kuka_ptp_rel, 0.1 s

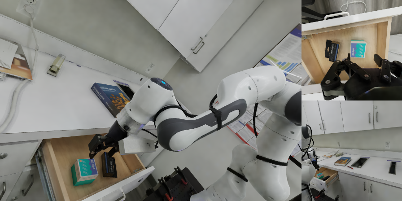R joints 42 23 5 -123 -7 147 63, 393 426 -8, 4 0 -100, 19 98 1, 73. Camera 176 791 401, 46 -84 -29, -60 -53 60

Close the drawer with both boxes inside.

PTP_REL {A1 1.75, A2 -1.38, A3 -0.35, A4 -2.34, A5 -2.09, A6 1.47, A7 2.36}
GRIP(44.4)
